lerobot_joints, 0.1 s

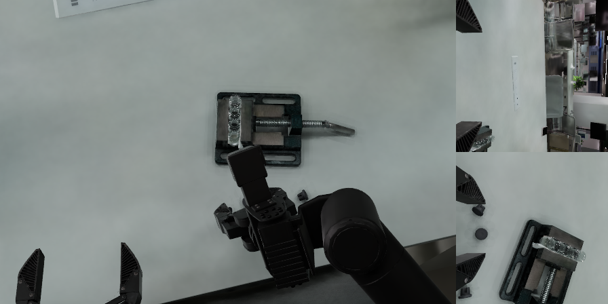R joints -10 -8 27 -109 -74 68 -72, 412 -27 51, 48 7 -87, 15 -99 0, 67. L joints 46 14 5 -149 13 22 0, 371 216 227, 96 -15 -24, -15 -99 2, 108. Camera 158 66 1095, 31 -7 -95, -22 -97 0
{"right_j1.pos": -10.5, "right_j2.pos": -7.6, "right_j3.pos": 27.1, "right_j4.pos": -109.2, "right_j5.pos": -73.7, "right_j6.pos": 67.6, "right_j7.pos": -72.3, "right_grip.pos": 62, "left_j1.pos": 46.2, "left_j2.pos": 13.6, "left_j3.pos": 4.8, "left_j4.pos": -148.7, "left_j5.pos": 13.0, "left_j6.pos": 22.2, "left_j7.pos": -0.5, "left_grip.pos": 100}

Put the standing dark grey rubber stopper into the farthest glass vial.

{"right_j1.pos": -12.2, "right_j2.pos": -11.1, "right_j3.pos": 30.5, "right_j4.pos": -108.3, "right_j5.pos": -76.4, "right_j6.pos": 63.3, "right_j7.pos": -72.4, "right_grip.pos": 46, "left_j1.pos": 46.2, "left_j2.pos": 13.6, "left_j3.pos": 4.8, "left_j4.pos": -148.7, "left_j5.pos": 13.0, "left_j6.pos": 22.2, "left_j7.pos": -0.5, "left_grip.pos": 100}
